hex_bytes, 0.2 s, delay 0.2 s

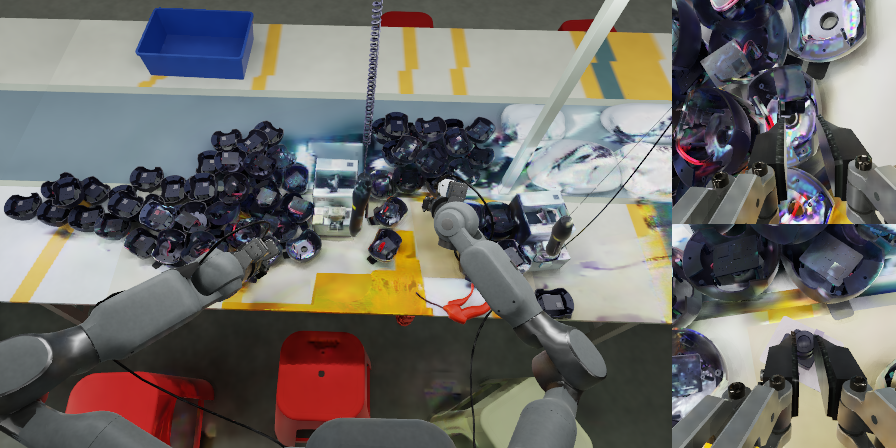R 287 1057 674, 7 77 64, 98 5 -17, 15. L -187 1040 492, 13 84 53, 58 37 -73, 19. Camera 1148, 0 87 49, 100 0 0

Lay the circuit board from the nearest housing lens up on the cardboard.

7C57DE84C80E7F580FFFF8068148417FB80180ED1D
